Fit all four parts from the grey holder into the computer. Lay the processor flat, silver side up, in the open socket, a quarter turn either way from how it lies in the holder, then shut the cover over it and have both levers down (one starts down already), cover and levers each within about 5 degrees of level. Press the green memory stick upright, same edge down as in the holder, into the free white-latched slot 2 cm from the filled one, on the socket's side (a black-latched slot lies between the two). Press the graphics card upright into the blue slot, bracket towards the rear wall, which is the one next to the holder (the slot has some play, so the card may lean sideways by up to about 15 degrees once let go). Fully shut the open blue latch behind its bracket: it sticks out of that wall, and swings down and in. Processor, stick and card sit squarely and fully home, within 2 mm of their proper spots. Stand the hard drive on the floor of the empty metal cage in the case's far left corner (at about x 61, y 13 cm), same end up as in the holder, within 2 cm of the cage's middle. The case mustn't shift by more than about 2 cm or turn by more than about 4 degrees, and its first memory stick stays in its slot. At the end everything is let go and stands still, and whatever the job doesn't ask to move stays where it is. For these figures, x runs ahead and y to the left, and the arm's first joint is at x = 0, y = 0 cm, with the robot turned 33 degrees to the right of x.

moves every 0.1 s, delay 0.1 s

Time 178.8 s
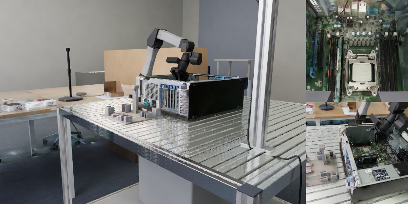C511 R539545599461587470438500579014

R503495520505499494500
R503495520504499495500
R502495518504499496500
R501496515503500496500
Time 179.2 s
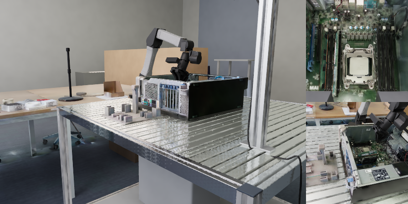C511 R540544602464589472438499578014

R500497512502500497500
R499497510502500497500
R499497510501499497500
R499496510501499497500
